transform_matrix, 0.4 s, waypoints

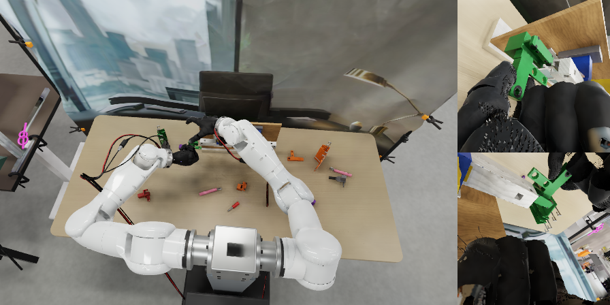R 511 184 275, -35 62 -70, -93 -27 23, 92, tips -72 -87 202, -63 -212 199, -21 -125 110, -6 -125 109, 8 -117 98. L 481 215 186, 70 3 -71, 3 -100 -1, 15, tips -8 132 203, -1 152 194, -19 123 108, -9 124 93, 8 116 92. Camera -135 20 1262, 50 2 -86, 7 -100 2
right matrix: 0.052 -0.934 -0.352 0.511 -0.736 -0.274 0.619 0.184 -0.675 0.227 -0.702 0.275; gripper: 0.092; thumb: -0.072 -0.087 0.202; index: -0.063 -0.212 0.199; middle: -0.021 -0.125 0.110; ring: -0.006 -0.125 0.109; little: 0.008 -0.117 0.098
left matrix: 0.712 0.025 0.701 0.481 0.009 -1.000 0.027 0.215 0.702 -0.013 -0.712 0.186; gripper: 0.015; thumb: -0.008 0.132 0.203; index: -0.001 0.152 0.194; middle: -0.019 0.123 0.108; ring: -0.009 0.124 0.093; little: 0.008 0.116 0.092

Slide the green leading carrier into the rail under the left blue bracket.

right matrix: 0.051 -0.935 -0.351 0.511 -0.736 -0.273 0.620 0.184 -0.675 0.227 -0.702 0.275; gripper: 0.094; thumb: -0.071 -0.088 0.203; index: -0.062 -0.211 0.199
left matrix: 0.707 0.059 0.705 0.480 0.017 -0.998 0.066 0.209 0.707 -0.035 -0.706 0.187; gripper: 0.000
